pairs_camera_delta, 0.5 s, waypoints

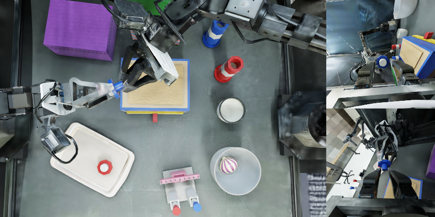R -83 -53 469, -70 62 36, -37 -75 56, 17. L -108 -40 469, 100 -9 4, -4 7 100, 46. Camera 700, 3 -8 -100

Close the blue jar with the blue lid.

R: position x=+1 y=-1 z=-1 rotation rx=+0.3 ry=+0.2 rz=+0.0 grip=-17 | L: position x=-30 y=+3 z=-1 grip=+14
